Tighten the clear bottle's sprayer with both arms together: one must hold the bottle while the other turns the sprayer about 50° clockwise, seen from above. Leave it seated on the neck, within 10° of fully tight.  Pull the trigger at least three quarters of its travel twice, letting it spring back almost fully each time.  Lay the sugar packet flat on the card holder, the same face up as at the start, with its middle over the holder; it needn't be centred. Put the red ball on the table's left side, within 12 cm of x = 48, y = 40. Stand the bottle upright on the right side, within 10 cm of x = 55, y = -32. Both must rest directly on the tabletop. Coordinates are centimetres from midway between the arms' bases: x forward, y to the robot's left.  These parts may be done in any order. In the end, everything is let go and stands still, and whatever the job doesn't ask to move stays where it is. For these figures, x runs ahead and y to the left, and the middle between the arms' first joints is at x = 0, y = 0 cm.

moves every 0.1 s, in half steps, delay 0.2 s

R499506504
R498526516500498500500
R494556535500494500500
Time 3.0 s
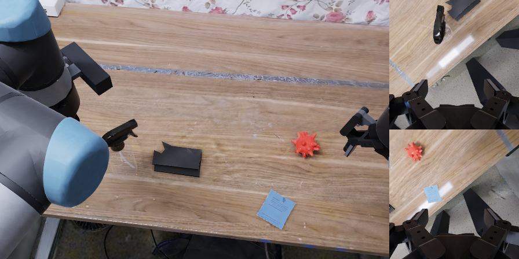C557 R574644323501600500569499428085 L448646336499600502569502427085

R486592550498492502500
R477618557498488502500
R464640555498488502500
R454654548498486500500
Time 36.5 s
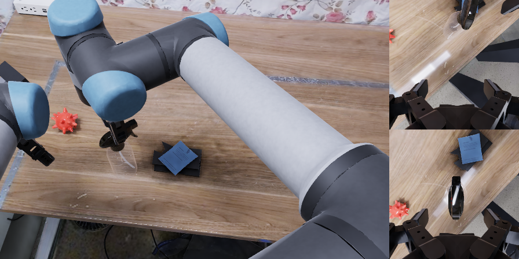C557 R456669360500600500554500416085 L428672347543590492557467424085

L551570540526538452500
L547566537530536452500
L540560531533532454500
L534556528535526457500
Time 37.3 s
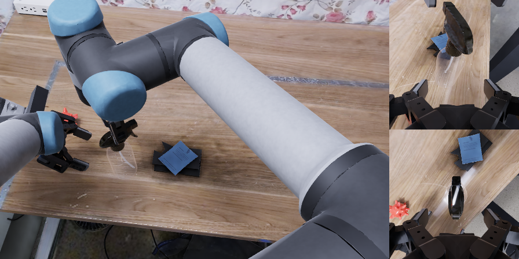C557 R456669360500600500554500416085 L443693358581559498508485401085

L507522509524506479500
L505516505518504484500
L501510506511502491500
L500506504505502495500
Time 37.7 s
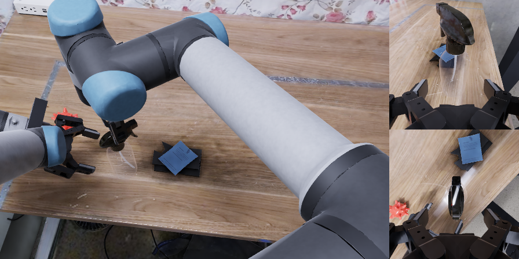C557 R456669360500600500554500416085 L445696360587549501503498400085

L498504502
hold
hold
hold
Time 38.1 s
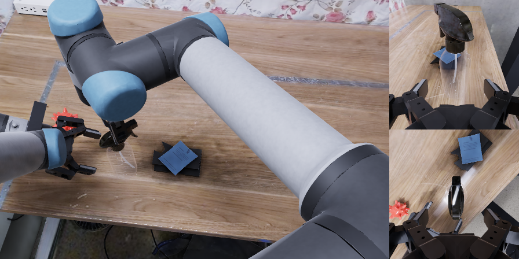C557 R456669360500600500554500416085 L445697360588547502502500400085

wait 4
R502508500500500500471 L510504501
R502516500500500500471 L520510502
R504520500500500500473 L524512501
R502522500500502500487 L526514499
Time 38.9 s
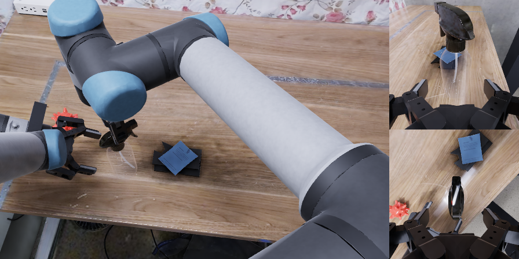C557 R457670360500600500554500416068 L446698360588547502502500400085

R502524500 L528514499
R502524500 L528514499
R502526500 L526514499
R502528500 L528516497
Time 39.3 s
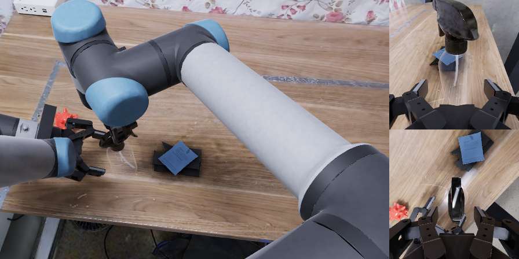C557 R457672360499600501553501415056 L451700360588547502502501400085

R502528500 L526516497
R502528498 L528514499
R502530498 L528514499
R502528498 L528514499
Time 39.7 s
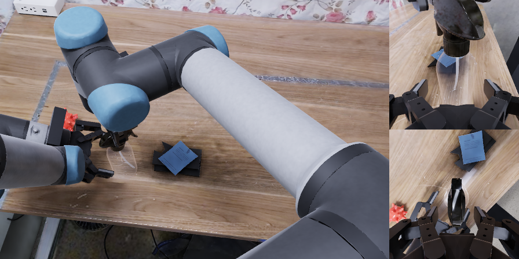C557 R457676360499600501553501415056 L455703361588547502502501400085

R502524498 L522512497
R502522498 L520510498
R502518498 L514508496
R502514500 L508504497
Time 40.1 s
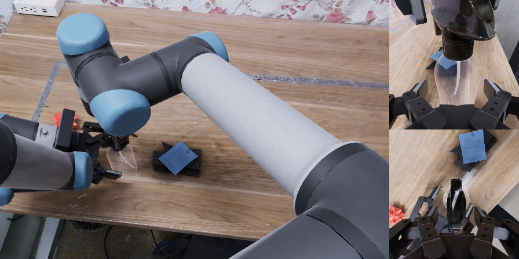C557 R457679360499600501553501415056 L459704361588547502502501400085

R502510500498500498460 L502502498498500500460
R502510498498500498460 L502500498498500500460
R500508498498500498460 L502500498498500500460
R500508498500500500461 L502500498500500500460
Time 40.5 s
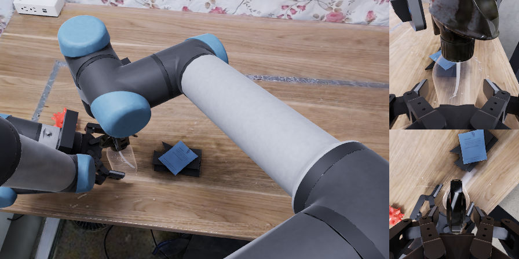C557 R457679360500600500553500415035 L459705361588547502502500400062

R500508498500500500470 L502500498500500500460
R500508498500500500470 L502500498500500500460
R500506498498500500470 L502498498500500500460
R500506498
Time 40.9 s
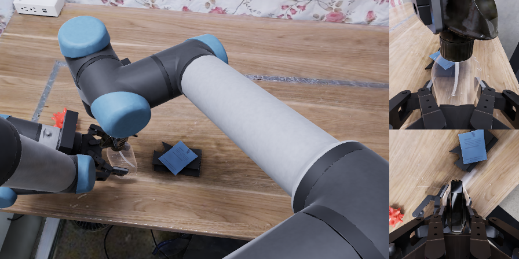C557 R457679361500600501553501415030 L459705360588547502502500400056

R500506498
R500506498
R500506498
R500506498500522498490
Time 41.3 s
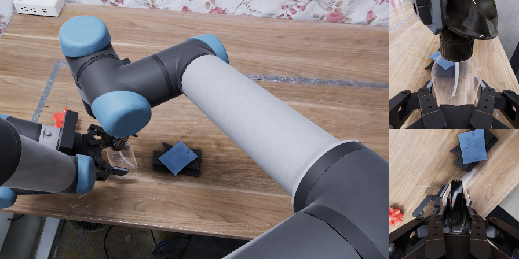C557 R457679360500600500553500415030 L459705360588547502503500400056

R500506498500544498490
R500506498500574500490
R500506498498588500490
R500506498498598500490
R500506498498598500490
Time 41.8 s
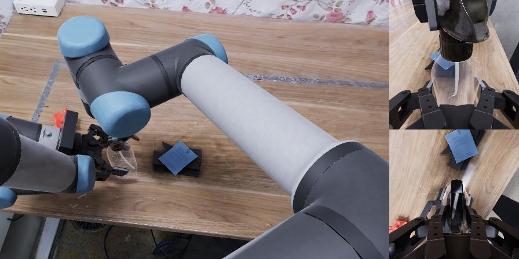C557 R457679360500600500518501402030 L459705360588547502503500400056

R500506500500580500490
R500506500500562500490
R500506500500532500490
R500506500500514500490
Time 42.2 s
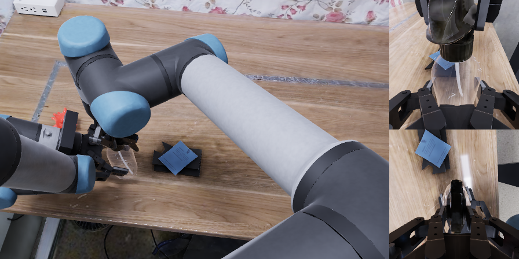C557 R457679360500600500467500406030 L459705360588547502503500400056

R502506500500502500519
R504506498500500500519
R508506497503500510519
R512504497506498519514
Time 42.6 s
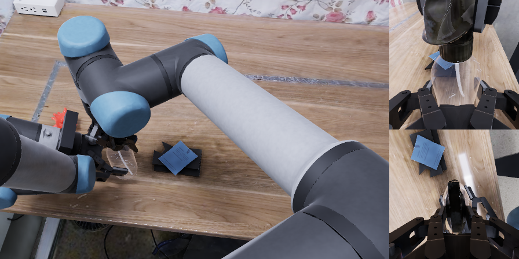C557 R457680360500600500461500408036 L459705360588547502503500400056

R519504494510498529500
R523504493512496529500
R527506491512498529500
R527504493512498529500
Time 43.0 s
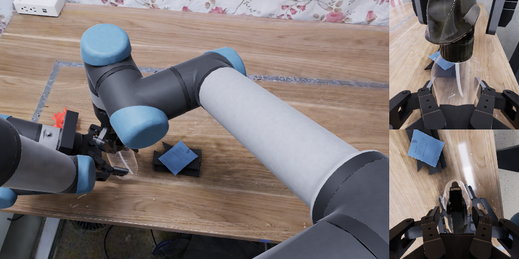C557 R460682359485599505463499407050 L460705360588547502502500400056

R527504491512498531500
R527504491512496531500
R527504491512496531500
R527504491512496531500
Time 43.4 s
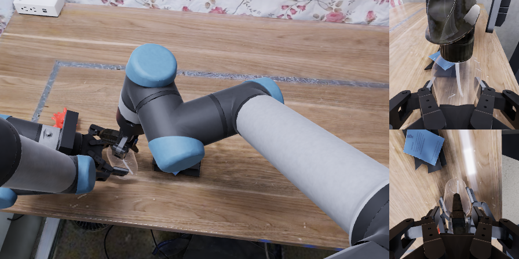C557 R464683358468594511465499406050 L460705360588547502502500400056

R527504491514498531500
R527504491514498529500
R527504491512498529500
R527504491512496529500
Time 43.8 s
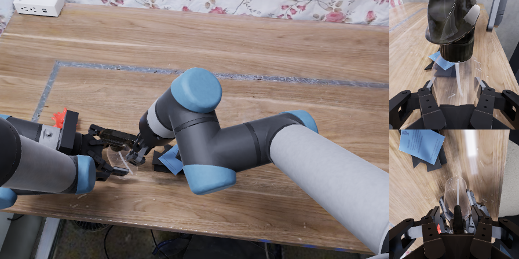C557 R469685357451585517467499406050 L460705360588547502502500400056

R527504491512496531500
R527504491512496531500
R515502494506498519460
R506502497503500508460
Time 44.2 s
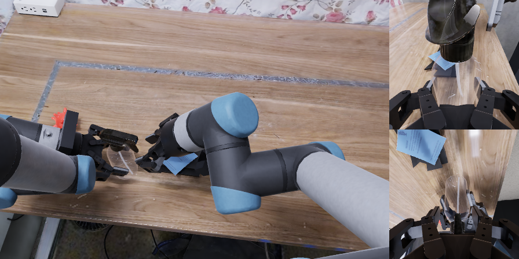C557 R474686356435573521469500405050 L460705360588547502502500400056

R498502498500500500460
R498504498500500500466
R496504497498500500481
R494504499498500500493
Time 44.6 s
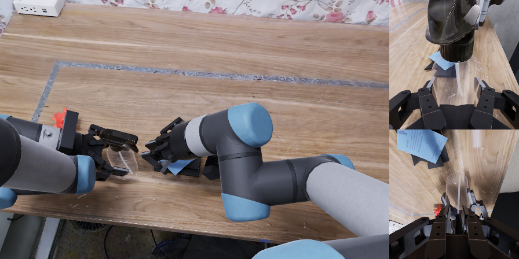C557 R474686356433571522469500405004 L460705360588547502502500400056

R482504500
R472504501
R464504502
R472504501
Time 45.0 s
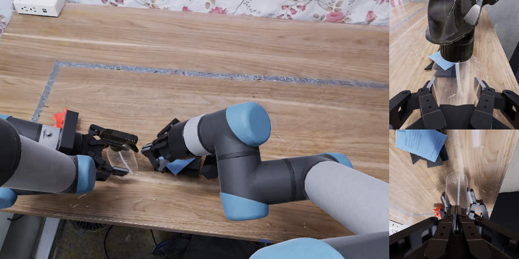C557 R471686356433571522469500405002 L460705360588547502502500400056

R480504500
R490504499
R494504499
R496504497
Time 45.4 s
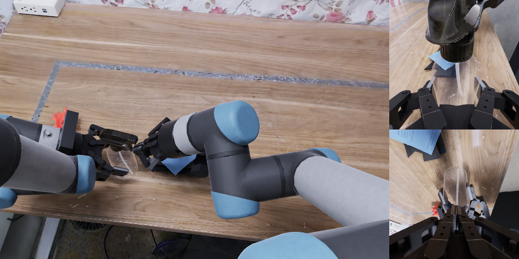C557 R468686357433571522469500405002 L460705360588547502502500400056

R496504497
R507504493
R519504490
R529502486
R527500487
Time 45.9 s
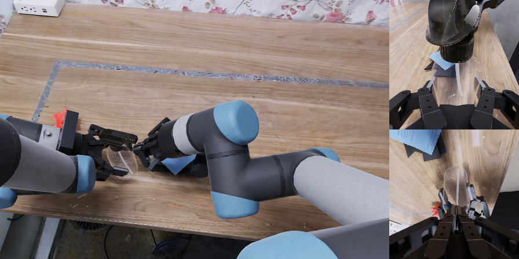C557 R470687356433571521469500405002 L460705360588547502502500400056

R517498494
R506498501
R489496505
R476496505
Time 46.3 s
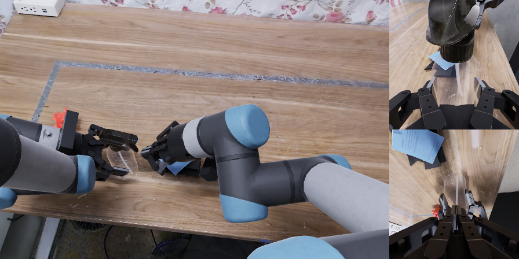C557 R473687355433571521469500405002 L460705360588547502502500400056

R468500504
R474502501
R480502500
R490502499
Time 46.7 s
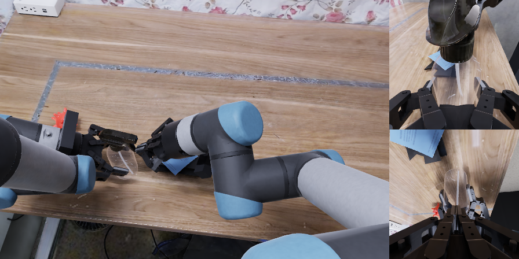C557 R469686356433571522469500405002 L460705360588547502502500400056

R494502499
R498504498
R498504498
R509504493
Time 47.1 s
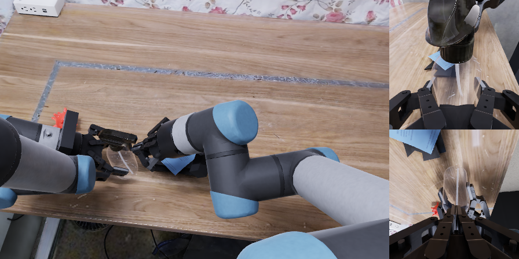C557 R468686357433571522469500405002 L460705360588547502502500400056

R521504489
R529502486
R519498492
R517494492
R519492492
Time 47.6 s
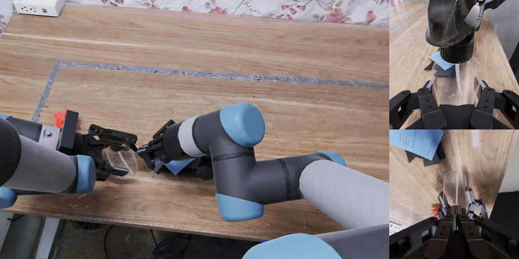C557 R472687355433571521469499405002 L460705360588547502502500400056

R521492491
R515482492 L500494500
R511472495 L500486500
R513464492 L500478500
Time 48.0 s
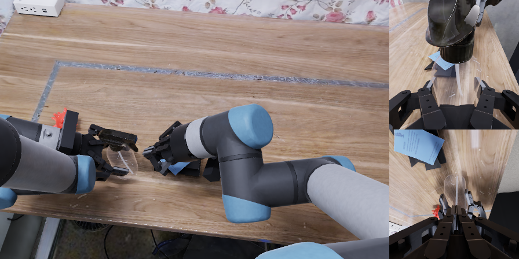C557 R475686354433571521469499405002 L460704360588547502502500400056

R509474495 L500484502
R508472497 L500480502
R506470497 L500474502
R508462497 L500466502
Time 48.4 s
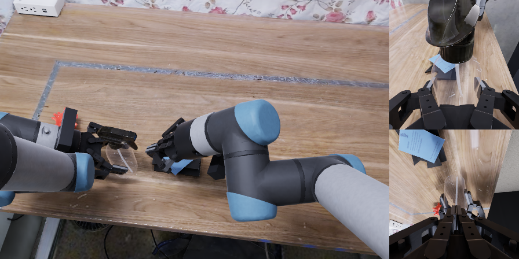C557 R477682353433571521469499405002 L460702360588547502502500400056

R504472498 L500476502
R502484500 L500488502
R500492500
R500494500
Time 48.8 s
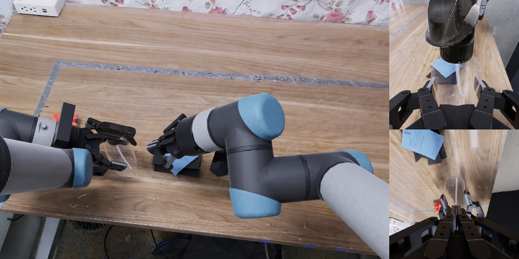C557 R478678353433571521469499405002 L460698360588547502502500400056

R500494498
R500494498
R500494498
R500494500
R500494500
R500496500
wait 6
R515498508500504498499
R558494531497514492499
R622486557494528485499
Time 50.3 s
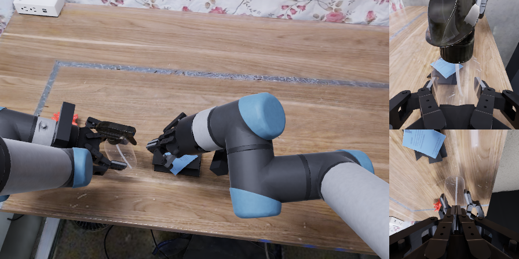C557 R478677353433571522469500405002 L460697360588547502502500400056

R688476573489542479499
R738468569485552474499
R772460549480560472499
R784454517476562471499
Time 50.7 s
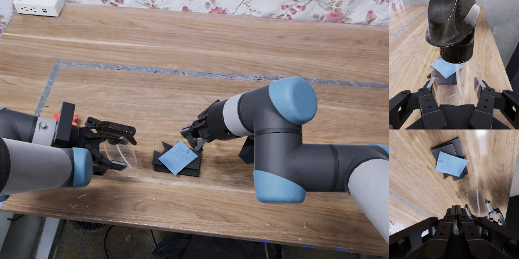C557 R513673366451581532444499417002 L460697360588547502502500400056

R778450482475560475499
R750452451475554477499
R707456434477548481499
R655464434480536486499
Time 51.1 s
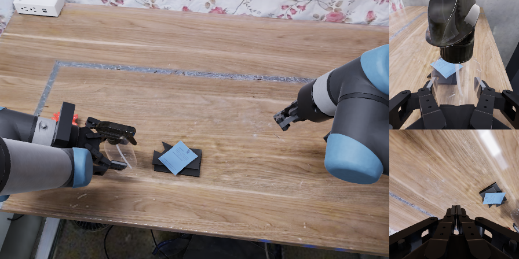C557 R556666363473591532420498439002 L460697360588547502502500400056

R595474454487524492499
R542486479494510497499
R509494495
hold
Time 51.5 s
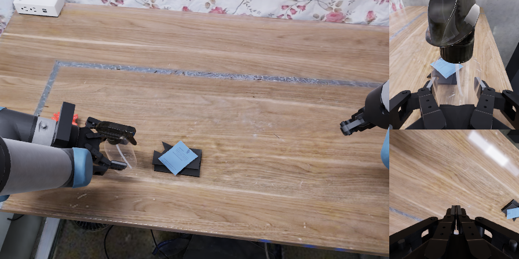C557 R577661354485595527411499455002 L460697360588547502502500400056

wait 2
L509500507500502500490
L536500528500508500490
L576500557500518500490
L625502579498528500490
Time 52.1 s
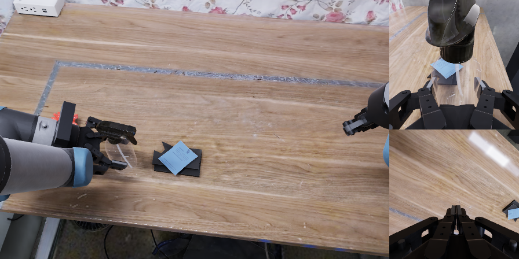C557 R577661354485595527411499455002 L463697363588547500499500400056

L670504590498536500490
L716506586498540500490
L755508573500544500490
L788512545500546500490
